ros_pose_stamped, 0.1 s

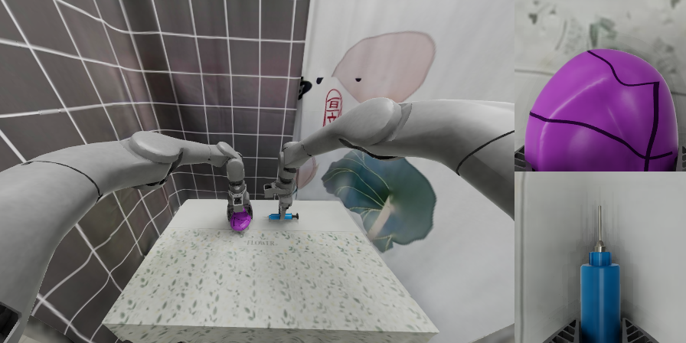R 612 -96 33, 9 0 -100, 100 1 9, 28. L 609 118 22, 8 0 -100, -13 99 -1, 108. Base. Camera 44 23 614, 88 1 -48, 1 -100 -1
right_pose: {position: {x: 0.6124, y: -0.0956, z: 0.0330}, orientation: {x: 0.702, y: 0.710, z: 0.032, w: 0.029}}
right_gripper: {position: 0.0284}
left_pose: {position: {x: 0.6088, y: 0.1182, z: 0.0225}, orientation: {x: -0.067, y: 0.997, z: -0.002, w: 0.042}}
left_gripper: {position: 0.1075}
base: {forward: 0.0000, left: 0.0000, turn_left: 0.000}

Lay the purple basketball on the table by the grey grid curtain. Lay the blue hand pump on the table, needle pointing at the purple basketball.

right_pose: {position: {x: 0.6135, y: -0.0977, z: 0.0280}, orientation: {x: 0.701, y: 0.712, z: 0.031, w: 0.033}}
right_gripper: {position: 0.0223}
left_pose: {position: {x: 0.6077, y: 0.1180, z: 0.0218}, orientation: {x: -0.066, y: 0.997, z: -0.002, w: 0.041}}
left_gripper: {position: 0.1028}
base: {forward: -0.0001, left: 0.0000, turn_left: 0.000}
